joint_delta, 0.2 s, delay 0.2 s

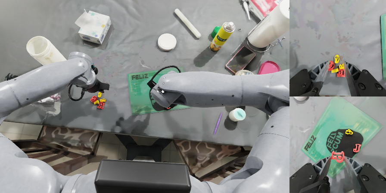R joints -8 -54 -22 -117 169 -37 -60, 328 -50 82, 19 5 -98, -65 -74 -16, 32. L joints 21 -29 9 -103 -140 42 58, 342 239 39, 0 1 -100, -5 -100 -1, 36. Camera 103 0 825, 28 2 -96, 5 -100 0

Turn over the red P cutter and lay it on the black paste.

R397467583641536507426493 L500500501500501499499499
